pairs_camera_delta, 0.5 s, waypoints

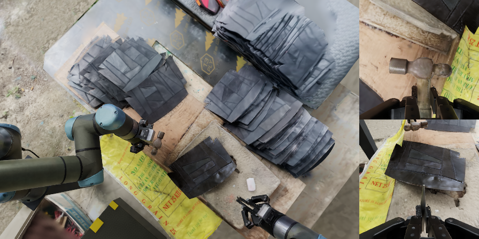R 226 298 968, -51 -20 84, 62 -76 20, 8. L -132 86 1068, 26 32 91, -28 93 -24, 22. Camera 1136, 0 -19 -98

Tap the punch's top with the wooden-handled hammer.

R: position x=+0 y=+0 z=+0 rotation rx=-0.1 ry=+0.0 rz=+0.1 grip=-8 | L: position x=+0 y=+4 z=+21 rotation rx=+0.0 ry=-0.1 rz=+0.1 grip=-22
